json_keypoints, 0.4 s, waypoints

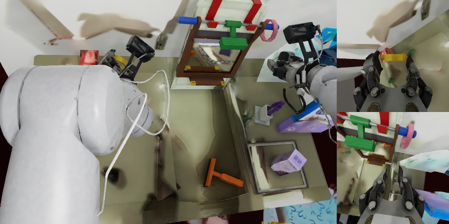R 538 -300 269, 73 11 -68, 21 -98 7, 30. L 593 115 129, 83 1 -55, -31 -82 -48, 67. Camera 157 193 866, 35 -26 -90, -10 -97 24
{"right": {"points": [450.9, -313.3, 349.9, 532.9, -276.1, 266.7, 543.4, -324.8, 270.3]}, "left": {"points": [492.6, 114.6, 195.7, 578.9, 79.4, 108.3, 606.2, 151.1, 150.2]}}

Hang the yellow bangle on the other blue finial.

{"right": {"points": [425.7, -304.3, 324.3, 481.5, -260.2, 224.5, 503.6, -305.0, 229.6]}, "left": {"points": [503.8, 106.5, 225.4, 595.5, 69.7, 153.5, 617.5, 100.3, 180.9]}}
